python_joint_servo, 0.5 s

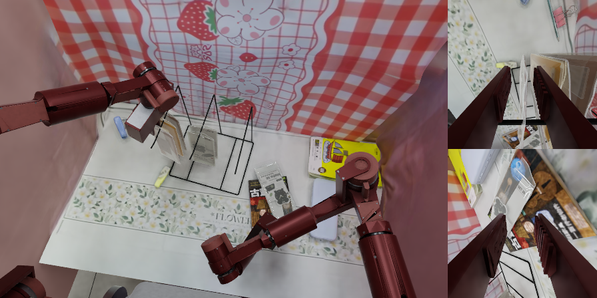R joints -3 101 -17 -109 56 117 -121, 327 -145 77, 60 -34 -72, -63 35 -69, 25. L joints 140 -83 -126 -79 -133 62 -115, 528 232 250, 5 14 -99, 94 -34 0, 22. Camera 85 -44 1146, 41 6 -91, 14 -99 0
right.servo_j([-0.047, 1.768, -0.296, -1.909, 0.969, 2.046, -2.110])
right.gripper.move(0.025)
left.servo_j([2.440, -1.457, -2.195, -1.380, -2.316, 1.088, -2.000])
left.gripper.move(0.022)

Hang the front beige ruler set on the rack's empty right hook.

right.gripper.move(0.024)
left.servo_j([2.447, -1.459, -2.188, -1.383, -2.312, 1.079, -2.002])
left.gripper.move(0.021)
